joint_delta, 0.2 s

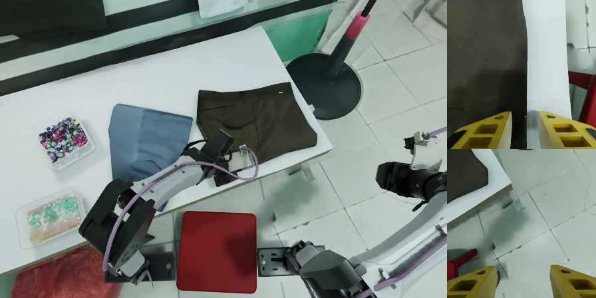R joints -58 79 89 -82 -20 -44, 193 -432 258, 45 -7 -89, -18 -98 -1, 41. L joints -40 107 63 -24 16 32, 282 -64 24, 10 -45 -89, -97 -26 2, 20. Camera 55 -36 832, 36 0 -93, -4 -100 -1

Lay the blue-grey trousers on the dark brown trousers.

R537476462521494511499 L503477514473496493510
